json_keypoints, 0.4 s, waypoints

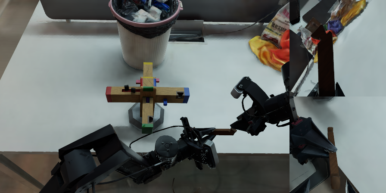R 315 -239 180, 13 48 -87, 74 -63 -24, 39. L 324 -190 93, 53 -85 1, -58 -38 -72, 15. Camera -2 12 716, 58 2 -81, 6 -100 2
{"right": {"points": [299.5, -296.8, 283.8, 293.2, -220.5, 186.7, 336.9, -257.7, 172.7]}, "left": {"points": [260.2, -88.6, 91.6, 314.0, -196.7, 79.9, 334.6, -183.4, 105.3]}}

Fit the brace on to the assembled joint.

{"right": {"points": [264.2, -288.8, 288.9, 294.6, -209.2, 199.3, 333.5, -254.2, 192.5]}, "left": {"points": [259.8, -88.9, 91.5, 318.4, -193.9, 85.0, 330.2, -186.3, 99.3]}}
